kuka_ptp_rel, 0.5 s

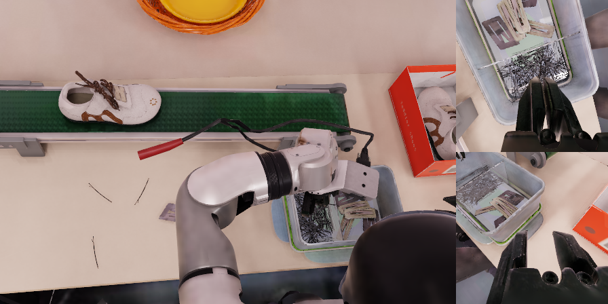R joints 10 -50 -25 11 21 5 74, 228 -284 105, 57 58 -58, 71 -71 -2, 26. L joints -81 18 -72 9 -19 55 -61, 243 -69 93, -13 -32 -94, -96 28 4, 1. Camera -3 195 852, 40 -13 -91, -4 -99 12

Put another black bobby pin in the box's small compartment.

R: GRIP(25.8)
L: PTP_REL {A1 4.84, A2 -1.18, A3 -0.93, A4 3.12, A5 1.32, A6 -2.81, A7 4.03}
L: GRIP(11.8)
